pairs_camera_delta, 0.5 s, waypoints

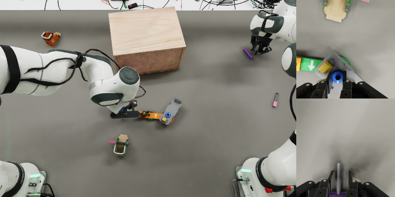R 621 -276 1239, 0 41 91, 46 81 -36, 30. L -132 54 1031, -20 37 91, -97 4 -23, 23. Camera 1028, 2 -40 -92

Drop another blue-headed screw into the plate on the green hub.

R: position x=-2 y=-2 z=+1 rotation rx=+0.4 ry=-0.8 rz=+0.6 | L: position x=+0 y=+0 z=+0 rotation rx=+0.2 ry=-0.1 rz=-0.4 grip=-23
